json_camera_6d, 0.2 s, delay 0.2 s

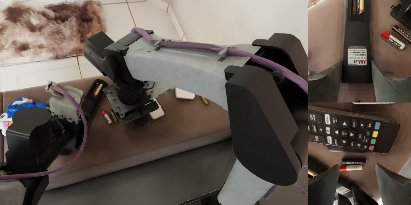R -91 26 585, -4 35 94, 47 83 -29, 58. L -200 51 575, 19 -48 85, 94 34 -2, 46. Camera 578, 15 -45 -88
{"right": {"position": [-0.091, 0.026, 0.585], "rotation": [0.880, -0.434, 0.195, 0.474, 0.831, -0.291], "gripper": 0.058}, "left": {"position": [-0.200, 0.051, 0.575], "rotation": [0.281, -0.806, -0.520, 0.941, 0.339, -0.017], "gripper": 0.046}}

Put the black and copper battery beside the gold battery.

{"right": {"position": [-0.099, 0.029, 0.600], "rotation": [0.876, -0.451, 0.173, 0.483, 0.814, -0.324], "gripper": 0.059}, "left": {"position": [-0.203, 0.054, 0.576], "rotation": [0.274, -0.821, -0.502, 0.945, 0.326, -0.018], "gripper": 0.030}}
